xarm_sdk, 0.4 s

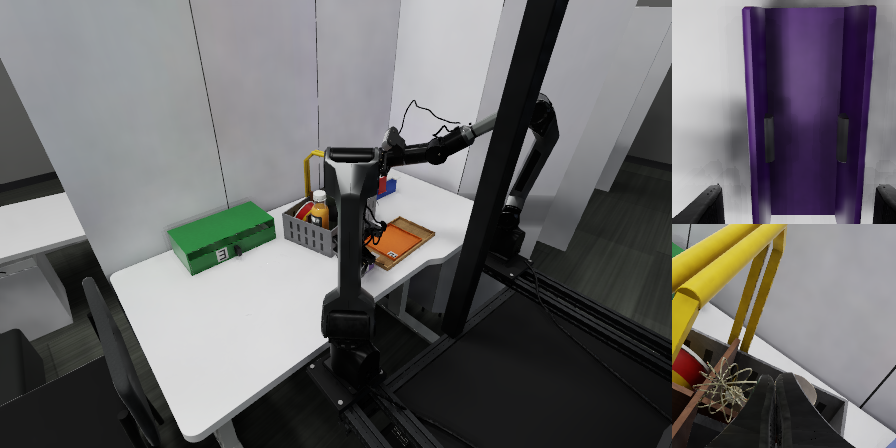R 389 -118 253, 85 46 -28, 53 -78 32, 0. L 225 81 30, 0 0 -100, -100 -8 0, 59. Camera -306 599 662, 64 -55 -54, -65 -76 0
right.set_servo_cartesian([388.6, -117.5, 253.3, 130.4, -64.9, 80.7])
right.set_gripper_position(0)
left.set_servo_cartesian([225.2, 80.8, 29.9, -179.9, -0.2, -85.6])
left.set_gripper_position(500)

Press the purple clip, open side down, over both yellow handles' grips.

right.set_servo_cartesian([388.6, -117.5, 253.0, 130.5, -64.8, 80.6])
left.set_servo_cartesian([225.2, 80.5, 26.1, -179.9, -0.1, -85.3])
left.set_gripper_position(512)
